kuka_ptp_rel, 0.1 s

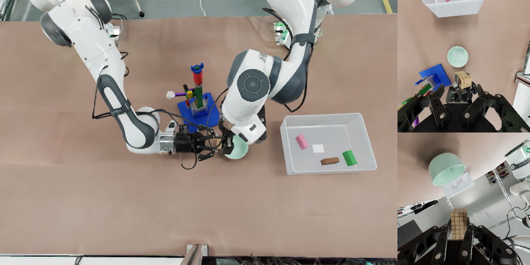R joints 31 57 3 -76 114 115 67, 600 106 182, 2 100 1, -89 1 45, 36. L joints -59 37 33 -78 -28 112 -108, 599 105 239, -1 -12 -99, 100 -2 -1, 85. Camera 871 50 1022, -35 -4 -94, 0 100 -4

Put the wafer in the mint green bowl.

R: PTP_REL {A1 -0.40, A2 0.02, A3 0.55, A4 -0.02, A5 -0.36, A6 0.09, A7 7.89}
R: GRIP(0.0)
L: PTP_REL {A1 -0.02, A2 0.35, A3 0.11, A4 0.37, A5 0.15, A6 0.06, A7 -0.41}
L: GRIP(85.5)
